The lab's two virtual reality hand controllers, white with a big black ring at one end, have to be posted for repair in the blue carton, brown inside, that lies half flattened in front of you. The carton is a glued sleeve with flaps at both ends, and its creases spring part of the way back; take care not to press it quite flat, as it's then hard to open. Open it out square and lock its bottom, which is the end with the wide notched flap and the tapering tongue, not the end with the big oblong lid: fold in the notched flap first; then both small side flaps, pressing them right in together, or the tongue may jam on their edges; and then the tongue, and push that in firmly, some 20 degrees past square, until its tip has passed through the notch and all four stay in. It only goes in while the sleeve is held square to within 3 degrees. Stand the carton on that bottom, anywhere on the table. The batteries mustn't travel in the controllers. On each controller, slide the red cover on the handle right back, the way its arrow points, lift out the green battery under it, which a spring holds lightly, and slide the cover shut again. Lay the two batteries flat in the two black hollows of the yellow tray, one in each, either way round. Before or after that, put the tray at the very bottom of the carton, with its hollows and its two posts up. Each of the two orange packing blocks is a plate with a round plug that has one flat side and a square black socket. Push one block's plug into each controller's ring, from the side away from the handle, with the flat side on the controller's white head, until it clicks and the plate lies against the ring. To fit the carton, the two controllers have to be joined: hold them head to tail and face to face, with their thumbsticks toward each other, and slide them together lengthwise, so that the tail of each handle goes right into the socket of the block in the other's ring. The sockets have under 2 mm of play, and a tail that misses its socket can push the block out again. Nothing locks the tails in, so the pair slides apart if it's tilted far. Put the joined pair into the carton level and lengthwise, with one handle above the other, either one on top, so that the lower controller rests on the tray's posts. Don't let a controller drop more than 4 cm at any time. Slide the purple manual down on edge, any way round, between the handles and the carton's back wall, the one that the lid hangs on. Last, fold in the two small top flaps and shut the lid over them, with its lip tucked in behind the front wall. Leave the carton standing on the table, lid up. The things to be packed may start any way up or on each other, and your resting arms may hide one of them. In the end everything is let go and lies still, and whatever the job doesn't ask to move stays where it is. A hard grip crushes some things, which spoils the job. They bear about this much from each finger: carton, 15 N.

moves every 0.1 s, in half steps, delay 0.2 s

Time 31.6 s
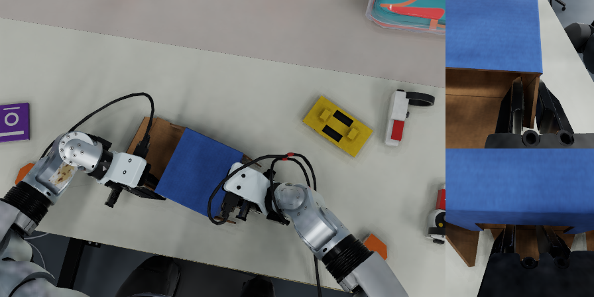C576 R501723285434571526538501593020e553679238 L474719282578554468464497407009e418683257

L500504500
L502504499
hold
hold
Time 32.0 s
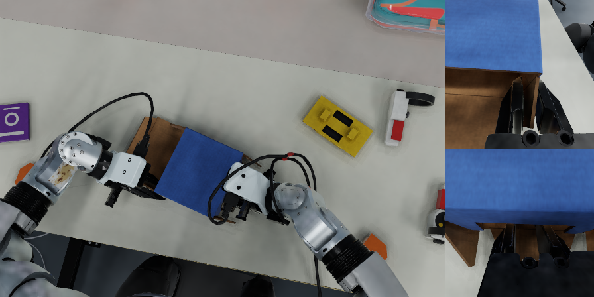C576 R501723285434571526538501593020e553679238 L474719282578554469465497407009e419683257

hold
hold
hold
hold
hold
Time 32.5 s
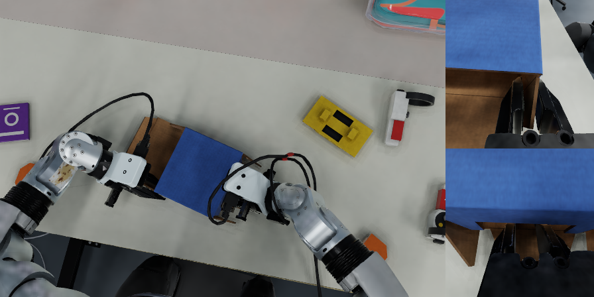C576 R501723285434571526538501593020e554678237 L474719282578554468464497407009e419683257

hold
R509488495501500502500
R518476491
R533462485502500506495
R541452483503500512495
R529452484509498518492
R509454489512496522493
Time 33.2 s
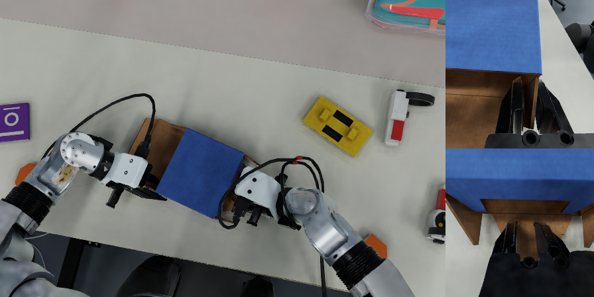C576 R509722281437573525540503592016e557676233 L475719282578554468464496407009e419683257

R502462493514496521494
R501464498513496517500
R499466498512496515500
R500468500510498514500
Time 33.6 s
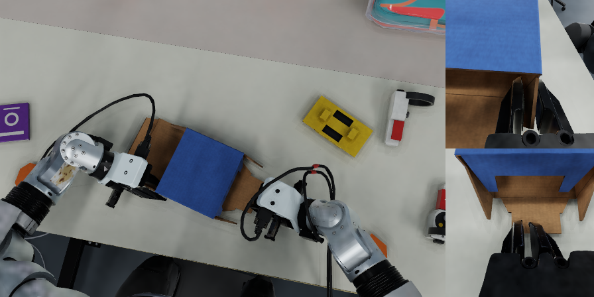C576 R513719278431567527539503592005e561674227 L475719282578554468464496407009e419683257

R502472499510498514500
R502472499510498514500
R502472501510500512500
R500474506508500508500
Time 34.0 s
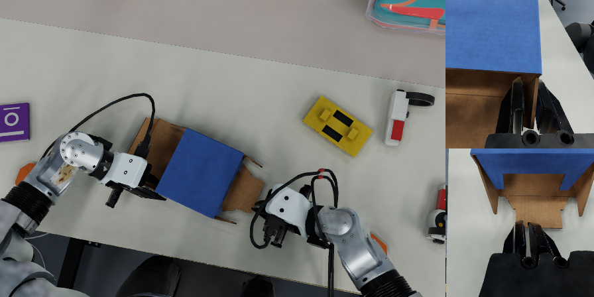C576 R514717276428564528538503592005e562673224 L475719282578554468464497407009e419683257

R496476509508500506500
R492478510506498507500
R492480510506498507500
R492480510506498507500
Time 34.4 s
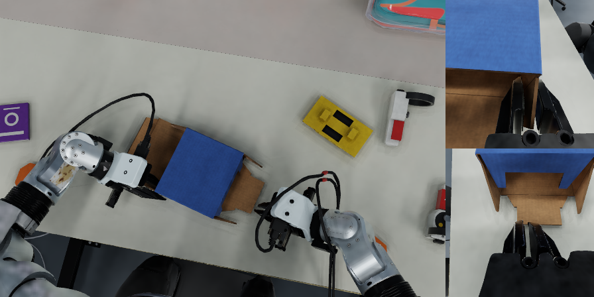C576 R515717275427562529539503592005e562673223 L475719282578554468464497407008e419683257

R492480510508500506500
R494484510505500505500
R495490505
R499494502
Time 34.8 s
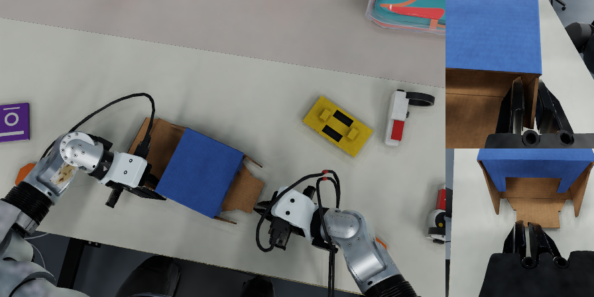C576 R514715276426560529538502592005e562673223 L475719282578554468464497407009e419683257

hold
hold
hold
hold
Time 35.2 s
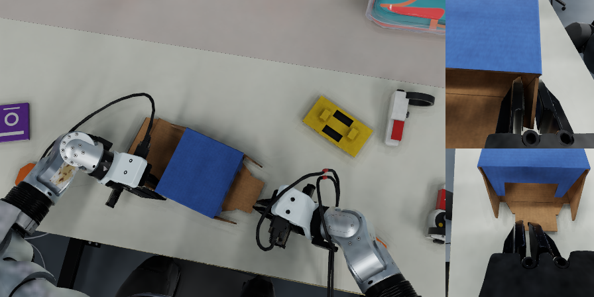C576 R514714277425560530538502592005e562673223 L475719282578554468464497407009e419683257

R500500500500500500512 L500500500500500500509
R500500500500500500512 L498500501500500500509
R500500500500500500507 L500500500500500500505
hold
hold
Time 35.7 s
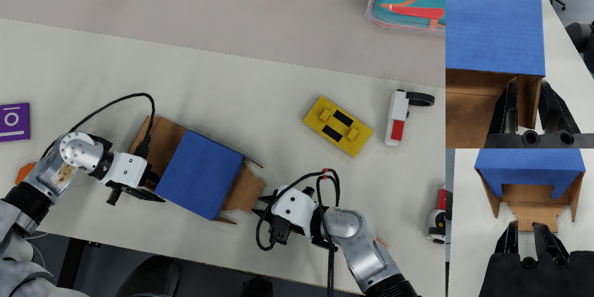C576 R514714277425560530538502592016e562673223 L475719282578554468464497407016e419683257

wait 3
R500500500500500500493 L499500498500500500493
R500500500500500500493 L499500498500500500493
hold
hold
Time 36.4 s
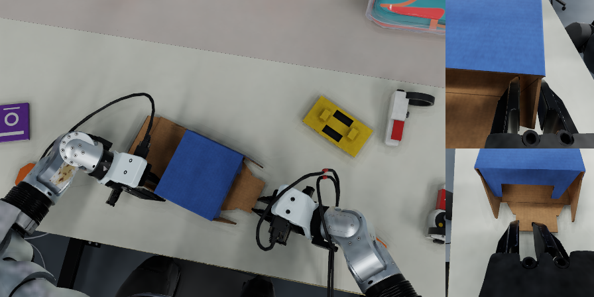C576 R514714277425559530538502592010e562673223 L475719282578554468464497407011e419683257

hold
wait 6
R500500500500500500495 L500500500500500500495
R500500500500500500495 L500500500500500500495
hold
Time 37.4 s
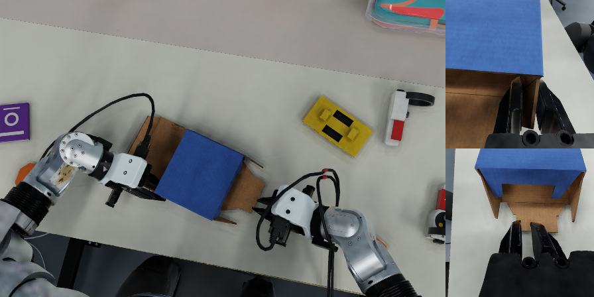C576 R514714277425559530538502592008e562673223 L475719282578554469464497407010e419683257

R500500500500500500505
R500500500500500500505
R500500500500500500505
R500500500500500500505
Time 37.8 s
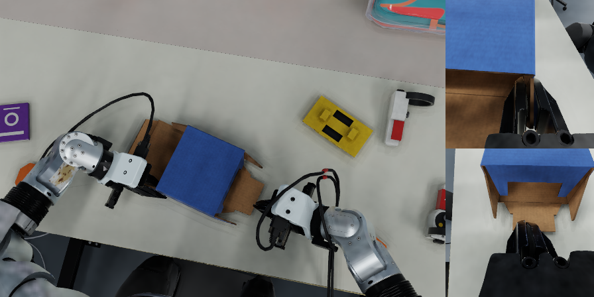C576 R514714277425559530538502592001e562673223 L475719282578554469465498407004e419683257

R500500500500500500505
R500500500500500500505
R500500500500500500505
R500500500500500500505
hold
R498504492500502500519 L500502500498500501500
R494506487500502500519 L500502500495500504500
R493508481500504500530 L501502502493500504500
R494508479500504500521 L501502502493498504500
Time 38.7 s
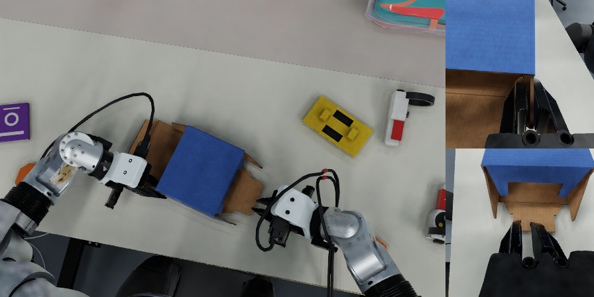C576 R514715276425559530539502592019e563673222 L475719282578554468464497407004e419683257

R492510477500504500531 L501502502494498502500
R490510480500504500521
R478512489500502500518
R470518498499502498509 Le498488507
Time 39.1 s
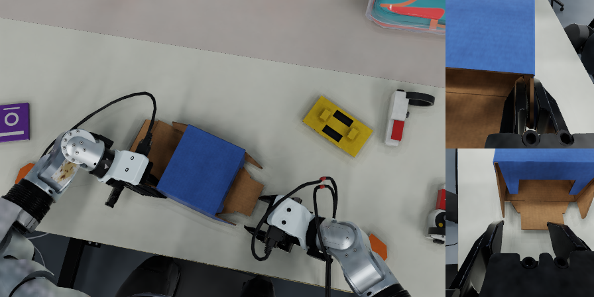C576 R512715273426559532541501591054e563673220 L475719282577554467464494407004e419682258

R468524513497502497505 Le498486507
R470524527
R493520543
R514518552
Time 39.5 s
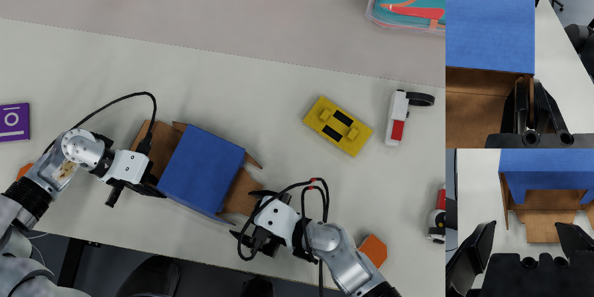C576 R507717274425557534542501591067e561675222 L475719282577555466465493407004e419681259

R508514545
R491510536
R474508526
R464506520
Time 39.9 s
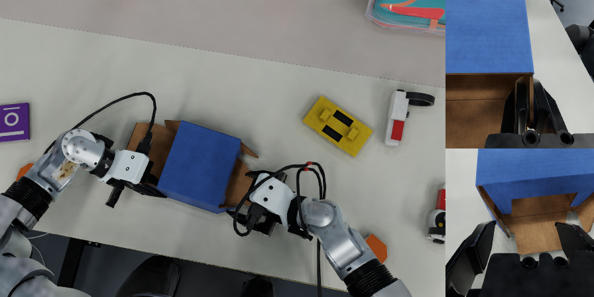C576 R506718283426558533542502591068e558678229 L475719283577554467465492407003e419681259

R472506512
R487504504
R521498486
R549494474
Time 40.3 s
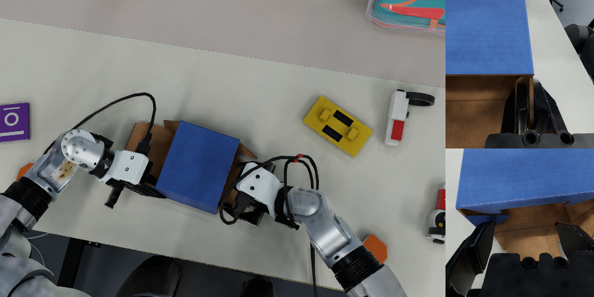C576 R502718286427559534543502590068e556679233 L474720282577554466465492407003e419681259

R550490472
R553486488502500501500 Le498490507
R560486498501506504500 Le498488507
R553496527501514502500
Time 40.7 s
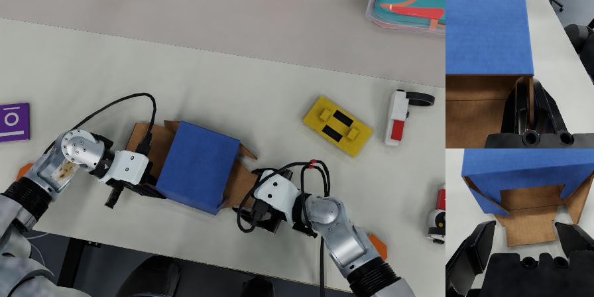C576 R511717283428560534543501590068e559677229 L475720282577555466465492407003e419681259

R533504551501518502500
R492514546500512500500
R468520526498504499500
R461520486497492497500
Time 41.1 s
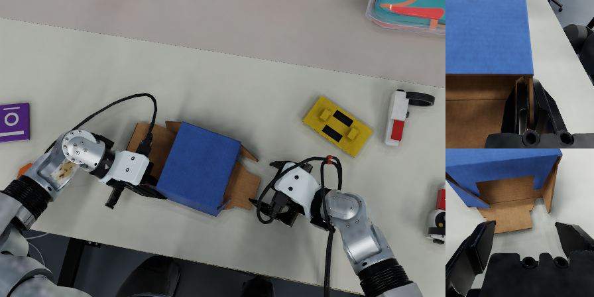C576 R516717288429559539549501587068e559676228 L475719282577554466464492407003e419680260

R465516456499484496500
R462506461499484496500
R456504477499488498500
R454506498499494498500e482520517
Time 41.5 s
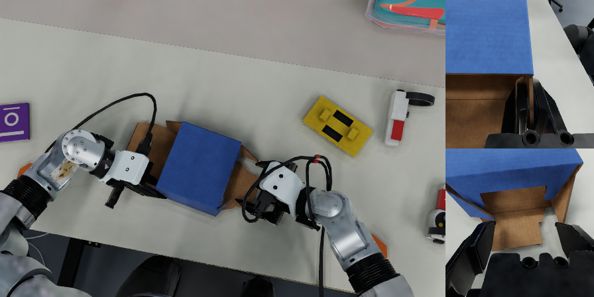C576 R509718285427558535545502589068e557679231 L475719282577554466464492407003e418679260

R453506511e475522523
R470502512
R488500508
R521496492
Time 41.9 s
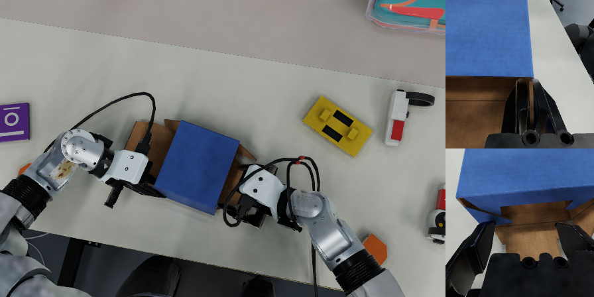C576 R501719286426559533543503590068e556680232 L474719283577555467465492407002e418679260

R544490480
R556486470
R548486472
R533486478
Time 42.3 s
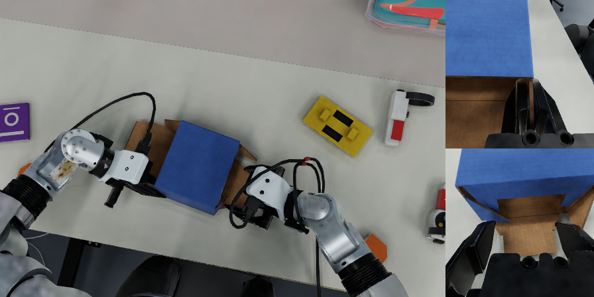C576 R507718284428560534544501590068e557679230 L474719283577555467465492407002e418679260

R525492479501498502466
R521498478500498500466
R517500481500498500480
R514500484
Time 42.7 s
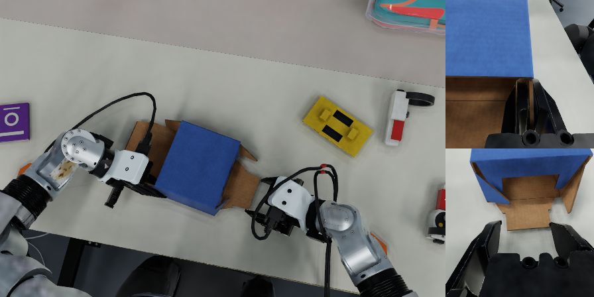C576 R514717280427560534543501590046e561676224 L475719282577554467465492407002e418679260

R512500484
R510502485
R511500487
R511502487
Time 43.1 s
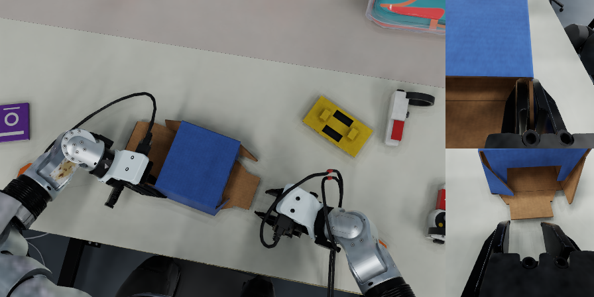C576 R517717278427560534542500591035e562675222 L475719282577554466465492407002e418679260

R509502489 Le499490504
R504502493 Le499490504
R503502495
R503504495
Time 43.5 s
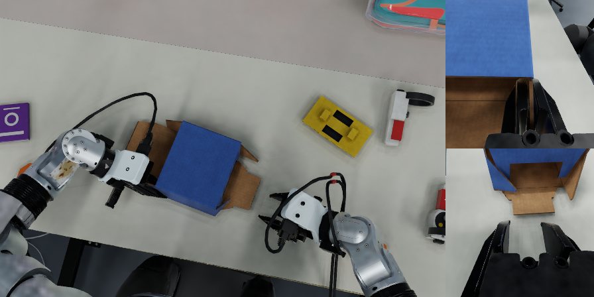C576 R518716276427559534542500591035e562674220 L475719282577554466464493407002e418679260

R503504495 L496502501
R501504496 L496502501
hold
hold
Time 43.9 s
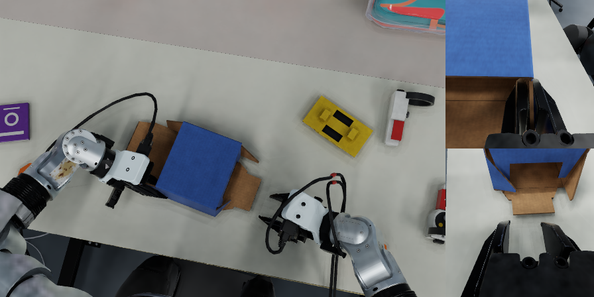C576 R519717276427559534542501591035e562674220 L475719282577554466464493407002e418678260

hold
hold
hold
hold
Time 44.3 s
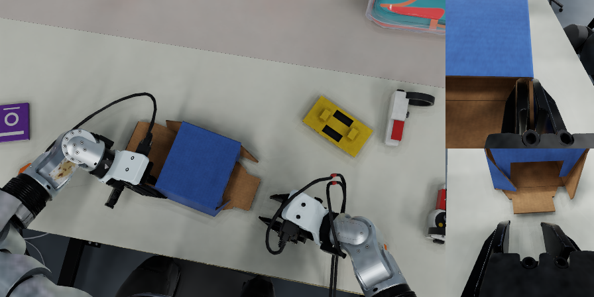C576 R519717276427559533542501591035e562674221 L475719282577554466464492407002e418678260

R502500531500502500521 L500500500502500499500
R502500560500506500521 L500500500504500499500
R505502569498508501511 L500502500506500498500
R496512568496506499514 L499502498508502498500
R486516570497506497513 L499502498510502497500
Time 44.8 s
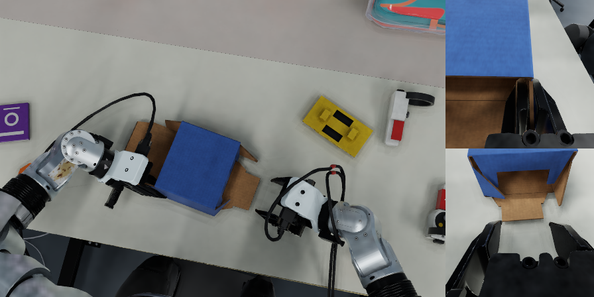C576 R518716282427558535544501590054e561676224 L474719282577554467465493407002e418678260

R468520548499502496507 L499500498508502498500
R458524520498498494500
R457516479499490496500
R460506451501482496500
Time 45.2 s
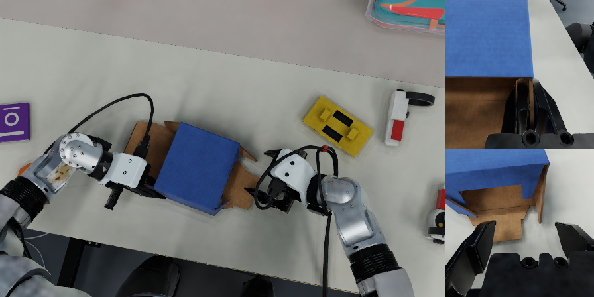C576 R513718292427558536546503589068e556679233 L474719282578554469465497406002e418678259

R457498456503482497500
R451498474501486498500
R448500500502492499500
R444498513502494499500
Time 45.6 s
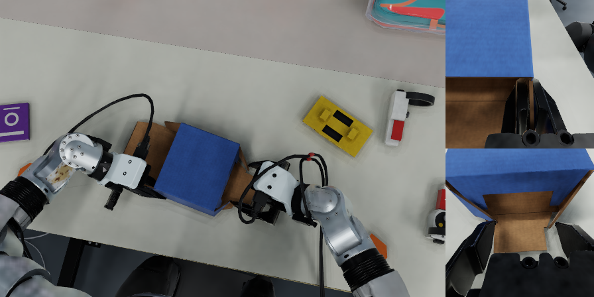C576 R506719286426559531540502592068e555680233 L474720282578554469464497407002e417678259

R461498515
R481498507
R517492493
R543486484
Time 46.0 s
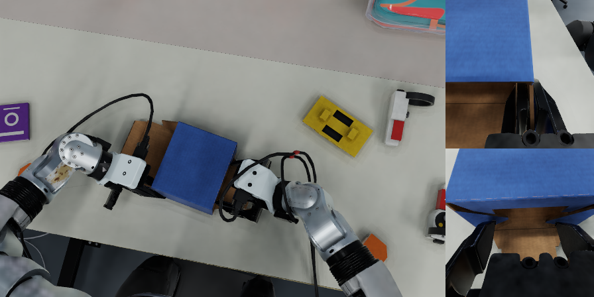C576 R501719287425559529538503592068e554681234 L474720282578555469465498406002e417678259

R534486487
R530484488
R529484486
R537486484
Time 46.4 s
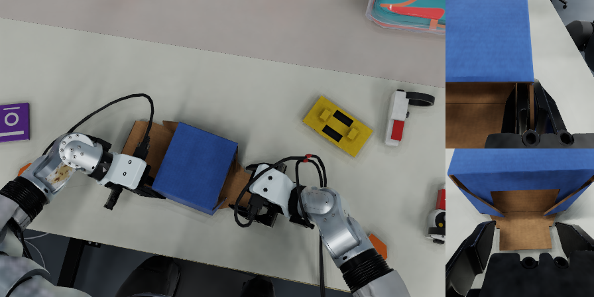C576 R507719285426561530538502592068e557679231 L474719282578555469464498407002e417678259

R518486491
R512490490502498501466
R511494489502498501466
R515496488501498502480
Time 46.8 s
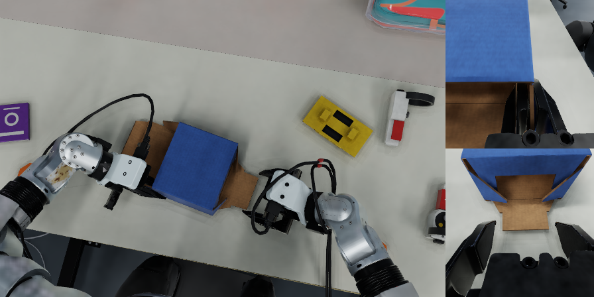C576 R513717282426560529538502593054e559677227 L474719282578555469464498407002e417678259

R511496489
R510496491
R511496493
R511496493
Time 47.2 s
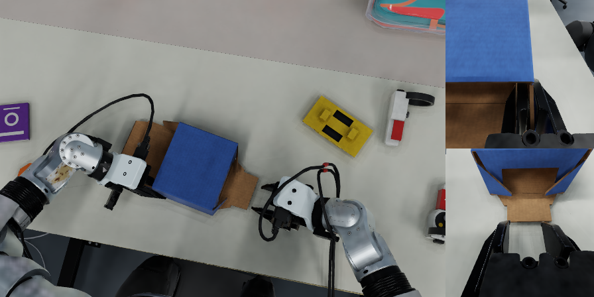C576 R516717279425560529537502593035e560676225 L474719282578555469464498407002e417678259

R511496493
R505496495
R500496500
R498496501
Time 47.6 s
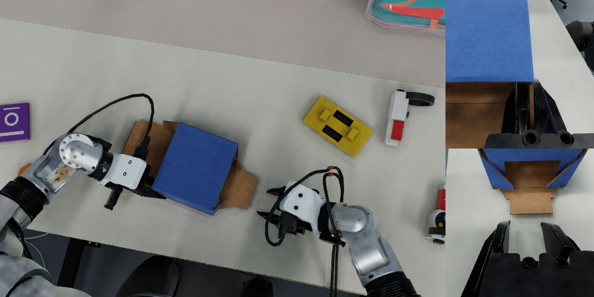C576 R518717278425560529537502593035e561675224 L474719282578555469464498407002e417678259

R499496502
R499496502
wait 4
R494520500503500503487
R489540499504502505487
R485544500503502503490
